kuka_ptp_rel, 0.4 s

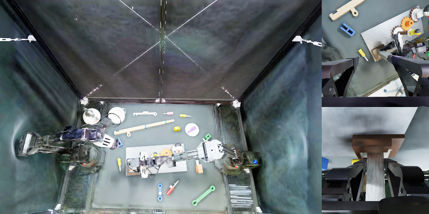R joints 6 34 -5 -5 14 6, -63 163 50, -5 72 -70, -100 -7 0, 29. L joints 6 -42 28 1 82 -66, 21 262 271, 6 -36 -93, -33 -89 33, 60. Camera -232 12 1256, 45 -1 -90, 1 -100 2

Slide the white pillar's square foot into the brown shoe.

R: PTP_REL {A1 -0.18, A2 -0.19, A3 0.42, A4 -0.22, A5 -0.43, A6 0.16}
R: GRIP(41.6)
L: GRIP(60.8)
